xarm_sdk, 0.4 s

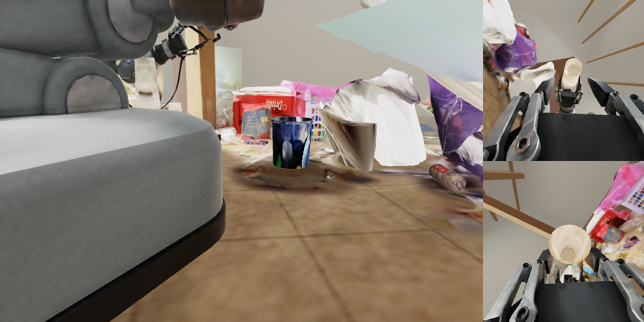R 416 13 522, 88 46 12, 31 -37 -88, 57. L 416 110 480, 30 -86 41, -25 35 91, 64. Camera -476 -579 323, 83 50 -25, 52 -85 0
right.set_servo_cartesian([416.2, 13.0, 522.3, -82.3, -27.9, -65.8])
right.set_gripper_position(476)
left.set_servo_cartesian([416.1, 109.7, 479.5, 65.6, -6.1, 22.2])
left.set_gripper_position(539)

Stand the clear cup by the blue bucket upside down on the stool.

right.set_gripper_position(454)
left.set_servo_cartesian([428.8, 81.5, 499.7, 65.1, -6.6, 22.3])
left.set_gripper_position(460)
